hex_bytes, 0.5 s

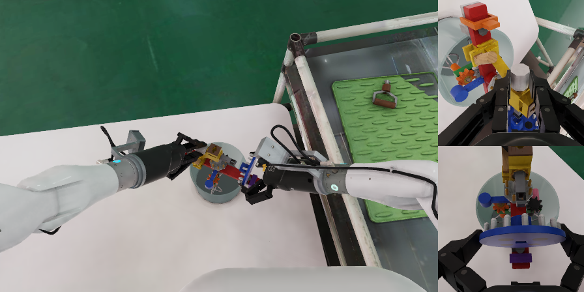R 66 840 299, -64 70 31, 45 1 89, 88. L -47 821 349, 53 69 50, 31 -70 64, 22. Camera 1037, 0 92 40, 100 0 0

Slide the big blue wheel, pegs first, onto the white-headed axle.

84480F80B800800800850800800800800800800FFF
